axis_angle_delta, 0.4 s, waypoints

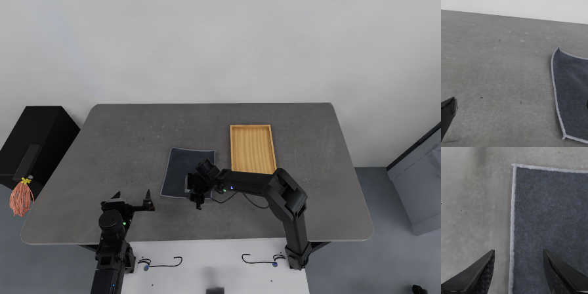R 258 91 44, 4 66 -75, 100 -8 -1, 40. L 234 295 113, 95 -5 -31, -1 -99 10, 114. Camera -128 -29 981, 54 -1 -84, -2 -100 0

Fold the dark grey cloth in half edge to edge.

right position: 0.0 0.4 -3.0; rotation: -0.12 -0.28 -0.95 1.7; gripper: 4.0
